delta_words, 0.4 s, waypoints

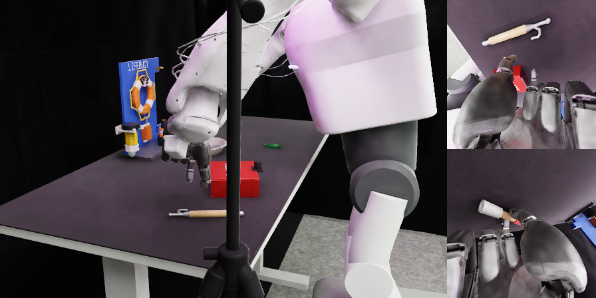R -86 383 1676, -17 98 -10, 61 2 -79, 9, tips -44 -87 191, -44 -106 193, -28 -78 95, -8 -81 90, 11 -88 80. L -64 330 859, 0 100 -1, -56 1 83, 48, tips -54 71 192, -53 130 193, -28 84 91, -7 86 85, 10 93 75. Camera 391, 0 28 96, 100 0 0

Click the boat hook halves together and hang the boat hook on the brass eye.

R right 0 tipaway 0 close 9t500500500 L right 34 down 8 near 43 tipnear 7 cw 14 tipleft 1 open 2t500500500i500500500m500500500
